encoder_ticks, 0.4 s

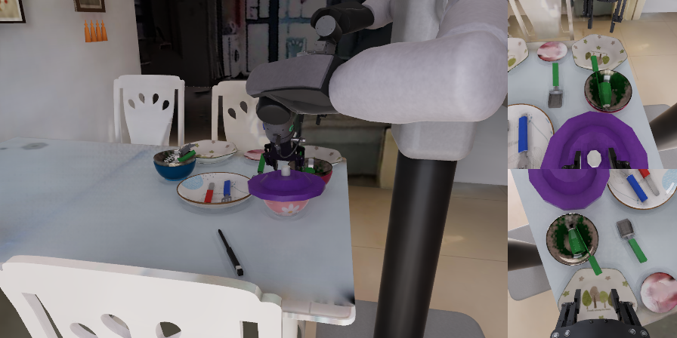R joints 111 84 -124 -136 55 52 29, 274 -174 167, 13 35 -93, 94 -35 0, 44. L joints -45 67 69 -114 -31 22 -50, 309 88 118, -3 -66 -75, -100 4 1, 41. Camera 218 936 431, 18 -92 -36, -98 -19 0
3306,3006,642,499,2670,2643,2378,44,1533,2806,2832,748,1690,2299,1483,41

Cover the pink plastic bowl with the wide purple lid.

3306,3006,642,499,2670,2643,2378,45,1517,2813,2821,734,1677,2316,1470,41
